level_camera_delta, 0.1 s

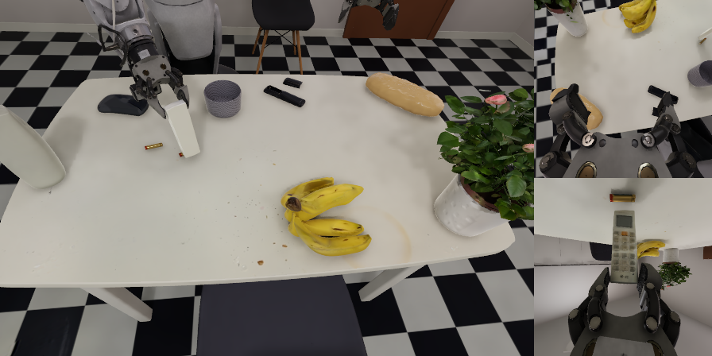R -180 407 486, 49 64 -59, 78 -2 63, 50. L 274 311 737, -9 59 -80, -99 -1 10, 121. Camera 541, 5 80 60, 100 -6 0

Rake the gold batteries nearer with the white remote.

R486491508511513484458
